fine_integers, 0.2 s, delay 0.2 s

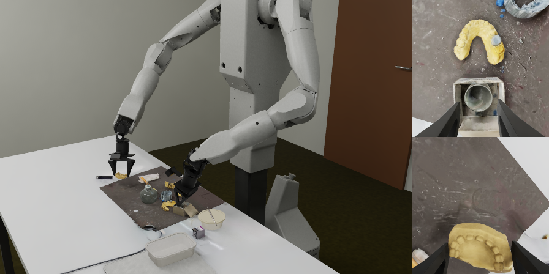R 600 -205 58, 19 20 -96, 76 -65 1, 61. L 501 161 53, 14 -34 -93, -93 -38 -1, 37. Base. Head 0 57. Camera 1298 1519 901, -53 -78 -34, -83 56 0
60046,-20459,5839,-27356,-12525,-3962,6132,50055,16132,5339,24059,-16210,4603,3670,0,0,0,0,9994

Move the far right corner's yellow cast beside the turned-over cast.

55691,-18354,7389,-26016,-14782,-4045,4758,50419,16363,6709,24251,-16360,4227,3611,-1,1,-3,0,10023
